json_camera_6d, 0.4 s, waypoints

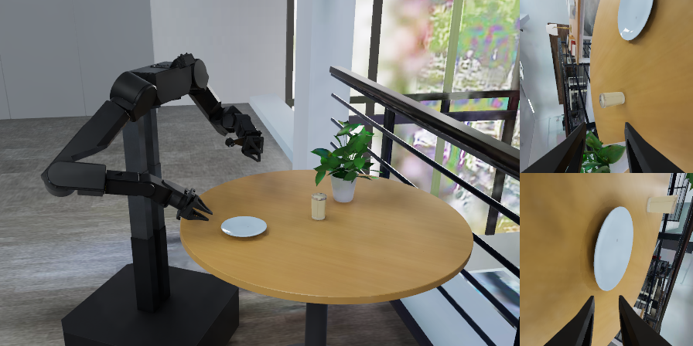R -177 143 1744, 84 48 24, 53 -81 -25, 24. L -3 -68 1988, 35 65 -67, -22 75 62, 39. Camera 797, 0 -94 -34
{"right": {"position": [-0.177, 0.143, 1.744], "rotation": [-0.074, -0.341, 0.937, 0.531, -0.809, -0.252], "gripper": 0.024}, "left": {"position": [-0.003, -0.068, 1.988], "rotation": [-0.909, 0.072, -0.411, -0.220, 0.755, 0.618], "gripper": 0.039}}

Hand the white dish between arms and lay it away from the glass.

{"right": {"position": [-0.182, 0.143, 1.748], "rotation": [-0.088, -0.339, 0.936, 0.537, -0.808, -0.242], "gripper": 0.023}, "left": {"position": [-0.012, -0.072, 1.983], "rotation": [-0.937, 0.120, -0.327, -0.140, 0.730, 0.669], "gripper": 0.038}}
